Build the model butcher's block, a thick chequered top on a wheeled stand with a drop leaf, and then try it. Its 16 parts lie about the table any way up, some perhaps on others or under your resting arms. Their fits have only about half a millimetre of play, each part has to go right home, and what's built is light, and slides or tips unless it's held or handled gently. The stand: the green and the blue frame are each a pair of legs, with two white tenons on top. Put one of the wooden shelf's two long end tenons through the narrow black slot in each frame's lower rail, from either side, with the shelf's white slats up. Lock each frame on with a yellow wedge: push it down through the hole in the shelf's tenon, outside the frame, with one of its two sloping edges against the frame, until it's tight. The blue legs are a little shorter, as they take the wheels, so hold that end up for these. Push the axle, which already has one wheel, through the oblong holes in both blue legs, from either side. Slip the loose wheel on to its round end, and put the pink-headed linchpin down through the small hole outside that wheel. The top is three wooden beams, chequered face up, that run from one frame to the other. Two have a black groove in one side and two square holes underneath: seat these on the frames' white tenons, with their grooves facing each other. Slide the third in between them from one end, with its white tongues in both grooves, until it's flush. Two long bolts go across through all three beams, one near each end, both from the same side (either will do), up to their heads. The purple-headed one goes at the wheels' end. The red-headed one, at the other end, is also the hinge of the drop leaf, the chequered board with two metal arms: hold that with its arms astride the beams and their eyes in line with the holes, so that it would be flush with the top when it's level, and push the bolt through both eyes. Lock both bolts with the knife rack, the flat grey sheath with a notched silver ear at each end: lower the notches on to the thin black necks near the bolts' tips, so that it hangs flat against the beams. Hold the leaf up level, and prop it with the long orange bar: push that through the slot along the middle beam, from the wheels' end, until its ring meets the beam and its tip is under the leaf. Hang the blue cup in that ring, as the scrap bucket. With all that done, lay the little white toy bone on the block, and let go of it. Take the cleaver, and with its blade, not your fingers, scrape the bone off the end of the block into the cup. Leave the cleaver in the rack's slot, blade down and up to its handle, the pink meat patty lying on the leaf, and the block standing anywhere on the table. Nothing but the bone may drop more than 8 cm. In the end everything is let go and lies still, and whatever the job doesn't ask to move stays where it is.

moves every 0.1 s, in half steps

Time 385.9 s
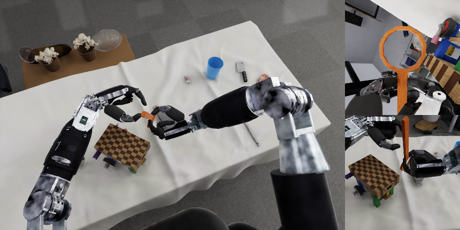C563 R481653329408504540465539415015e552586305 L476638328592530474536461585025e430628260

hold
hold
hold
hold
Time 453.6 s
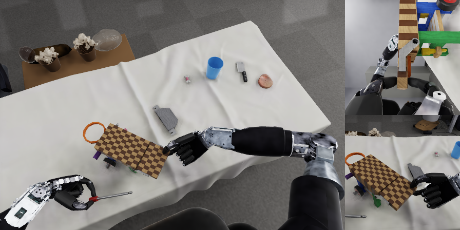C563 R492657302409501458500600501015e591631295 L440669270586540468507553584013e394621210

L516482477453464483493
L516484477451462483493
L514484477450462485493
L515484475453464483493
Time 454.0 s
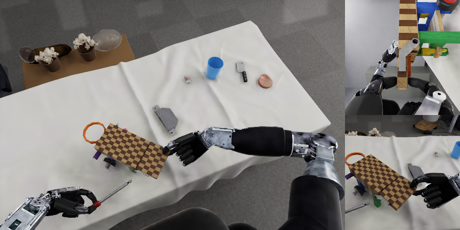C563 R492657302409501458500600501015e591631295 L444664264598516486494583555013e393617203

L517484475455464484493
L517486475454466486493
L516484477458468485493
L516484477460470485493
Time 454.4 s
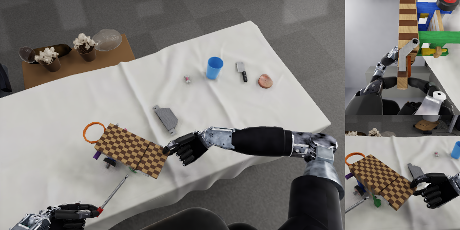C563 R492657302409501458500600501015e591631295 L448661260600504509495597522013e393614196

L517484475464474488493
L517482475470476490493
L520496489479482492493
L524510502486490496493
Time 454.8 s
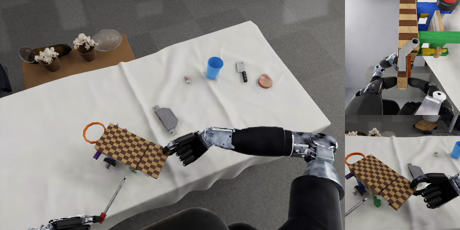C563 R492657302409501458500600501015e591631295 L452659257597501524499600502013e394611193

L521518514493496496493
L516522519
L507514514
L503504505e499498510
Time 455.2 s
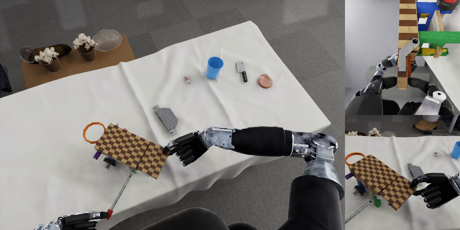C563 R492657302409501458500600501015e591631295 L454663259597500525500600499013e393615196

Le500492506
hold
hold
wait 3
L501500504
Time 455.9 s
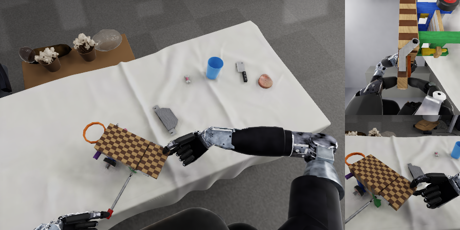C563 R492657302409501458500600501015e591631295 L454663259597500525500600500013e393615197

L502500509501500502493
L502500507
hold
hold
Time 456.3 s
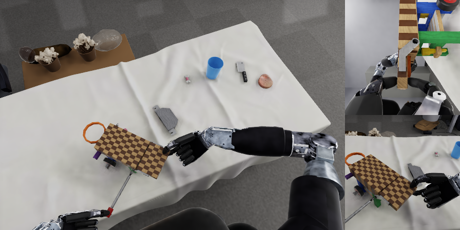C563 R492657302409501458500600501015e591631295 L454663260597501525499600500013e393615197

hold
hold
hold
hold
L502498501
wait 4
L503500503
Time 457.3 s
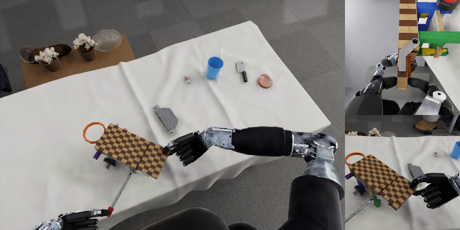C563 R492657302409501458500600501015e591631295 L455662261597501525499600500013e393615198

L505500505
L502500507
L502500507
L504500509
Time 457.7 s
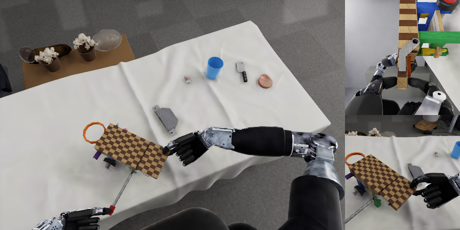C563 R492657302409501458500600501015e591631295 L456663262597501525499600500013e393616199

L502500507
L502500507
L504500509498498499493e500494515
L504498507e500490515
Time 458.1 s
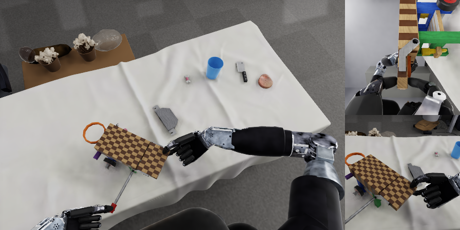C563 R492657302409501458500600501015e591631295 L456663263597501526499600499013e393616200

L501498504
hold
hold
hold
L501498502
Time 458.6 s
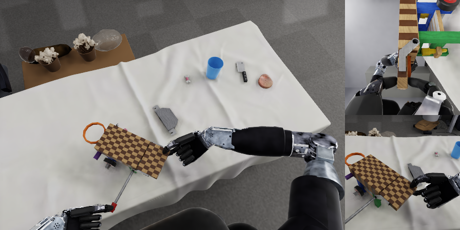C563 R492657302409501458500600501015e591631295 L457662263597501526499600499013e393616201

L505494505
L506496510
L507498512
L509498515
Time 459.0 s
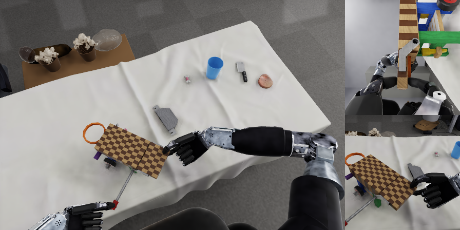C563 R492657302409501458500600501015e591631295 L458662265597501526499600499013e393616203

L508496517
L504498509
L501498504e500492508
Le500492506
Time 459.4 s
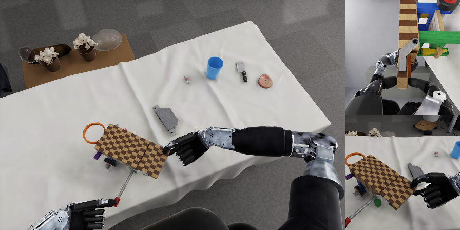C563 R492657302409500458500600501015e591631295 L459662267597501526499600499013e393617205

hold
hold
hold
L504498507
L508498517
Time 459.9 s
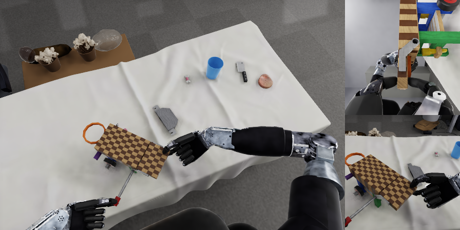C563 R492657302409500458500600501015e591631295 L459662267597501526499600499013e393617205

L511498521
L511498521
L507498512
R498500493 L504496507
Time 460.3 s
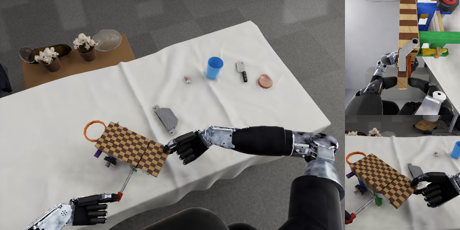C563 R492657303409501459500600502015e591631295 L460663270597502526499600498013e393618208

R498500491 L503496505
R498500491 L503496503
R498500491 L503496503
R498500491 L503496503
R498500491 L503496503
R498500491 L503496503
R498500493 L503496503
R498500493 L503496503
R498500491 L503496503
R498500491 L503496503
R498500491 L503496503
R498500493 L497496497
R498500493 L491494494501502498493
R500500494 L490492497
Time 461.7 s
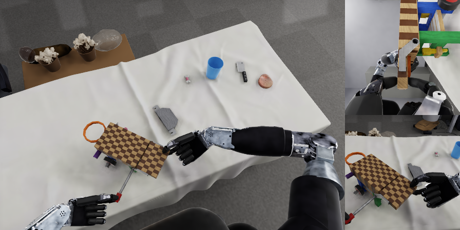C563 R492657302409500459500600501015e591631295 L459662270597501525499600498013e393618208

L493492504
L501494504
L510496501
L508502502e501492511
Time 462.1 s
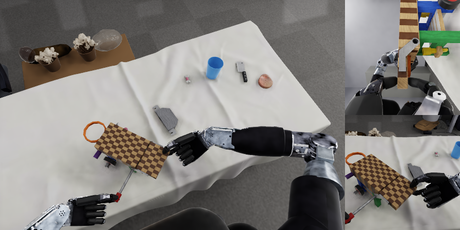C563 R492657302409500458500600501015e591631295 L459662270597501525499600498013e393618208

L504506501e500494515
L498504506
L494502507
L497498503
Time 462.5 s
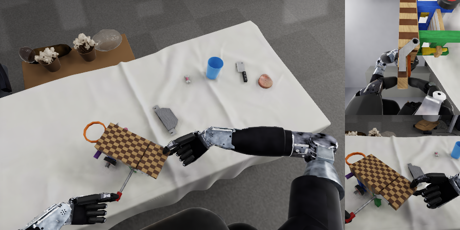C563 R492657302409501458500600501015e591631295 L459662271597500525500600499013e393617209

L499494502
L501496502
L501500502
L504500507
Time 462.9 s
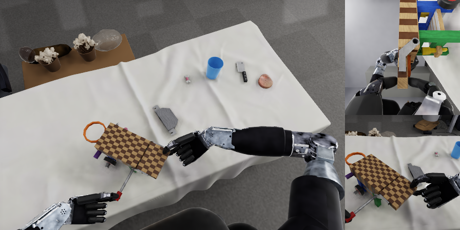C563 R492657302409501458500600501015e591631295 L460662271597501525500600498013e393617210

L507500514e503494519
L506498510e502492517
L501498502
hold
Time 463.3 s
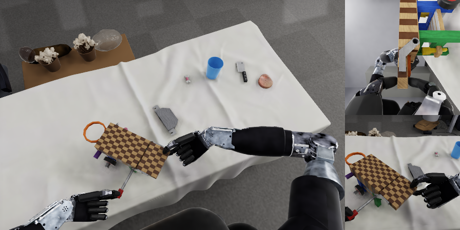C563 R492657302409500458500600501015e591631295 L460662272597501525499600499013e394616212

hold
L504500509
L508500517
L511500521
L511500521
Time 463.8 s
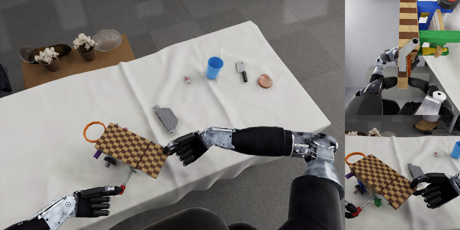C563 R492657302409501458500600501015e591631295 L462662275597501525500600499013e394617214

L505500512
hold
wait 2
L501500502
hold
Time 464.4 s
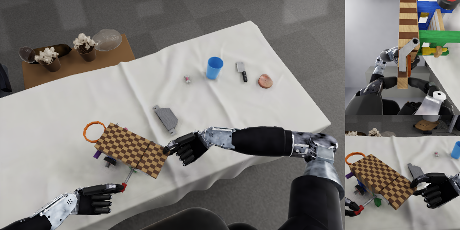C563 R492657302409501458500600501015e591631295 L462662277597501525500600499013e394618216

L503500505
L505500505
L502500507
L500498508
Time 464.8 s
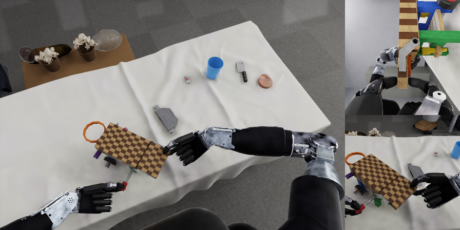C563 R492657302409501458500600501015e591631295 L463662277597501525499600499013e395618217

L502500507
L505500505
L508500510
L509500515
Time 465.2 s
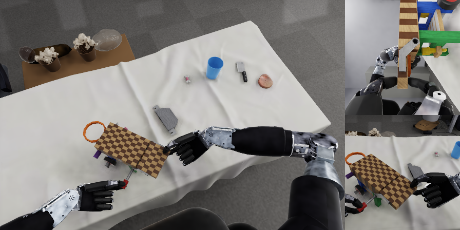C563 R492657302409501459500600501015e591631295 L463662279597501525499600499013e395619218

L508502517e506496522
L508502517e506496522
L506500510
hold
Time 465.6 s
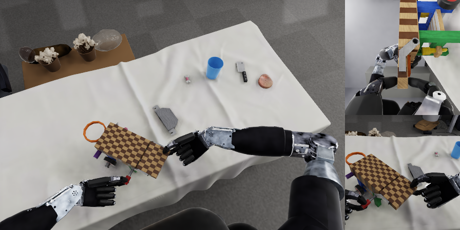C563 R492657302409501458500600501015e591631295 L465662282597501525499600499013e396618221

hold
hold
R498498499
R498496499505500497490
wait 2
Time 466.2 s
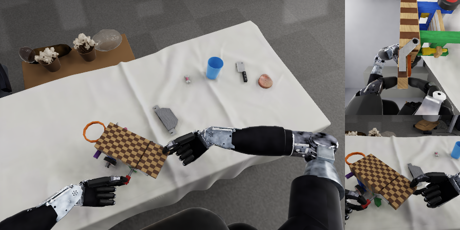C563 R492657302409502459501600503015e591631295 L465662282597501525499600499013e396618222

hold
hold
L502500507
L507502514
L508502517
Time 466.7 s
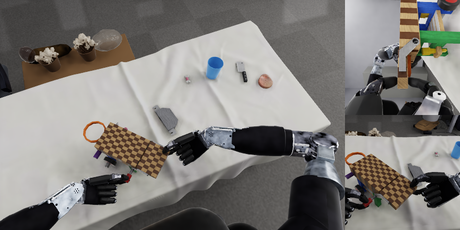C563 R492657302409503459502600503015e591631295 L465663284597501525499600499013e396619223

L508500517
L505498512
L501498504
hold
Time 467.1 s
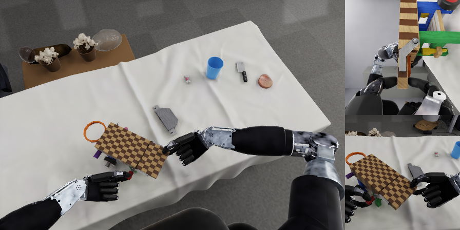C563 R492657302409503459502600503015e591631295 L466663285597501525499600499013e397620225

hold
L503498505
L505500512
L507500514502502501493
L507500512
